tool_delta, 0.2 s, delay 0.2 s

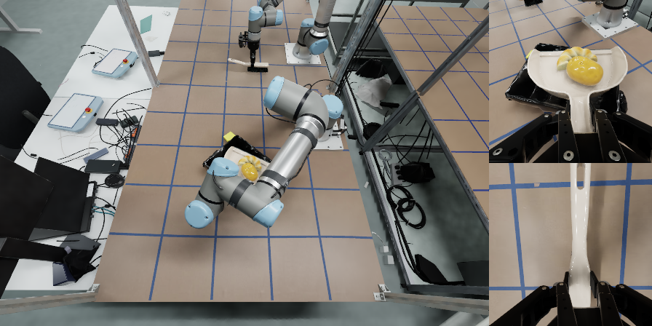R 83 916 1270, 1 100 0, 0 0 100, 35. L -11 795 335, 29 76 57, 89 0 -46, 30. Camera 999, 3 87 48, 100 -3 0

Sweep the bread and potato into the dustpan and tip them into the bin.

R493499503499500500465 L500500500500500500470
